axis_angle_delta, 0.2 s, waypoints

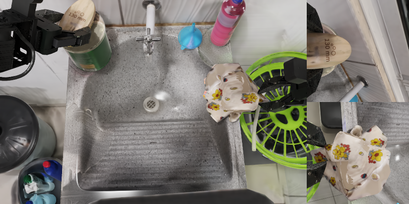R 378 -308 26, 3 47 -88, 100 -7 0, 31. L 543 195 180, 60 -34 -72, -50 -87 -1, 70. Camera 153 11 822, 27 -1 -96, -2 -100 0

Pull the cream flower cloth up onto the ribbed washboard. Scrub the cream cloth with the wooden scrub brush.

right position: -0.1 0.0 -0.1; rotation: -0.06 0.02 -1.00 0.5; gripper: 4.6
left position: -0.2 0.1 -0.3; rotation: 0.42 0.83 -0.37 0.4; gripper: 9.4
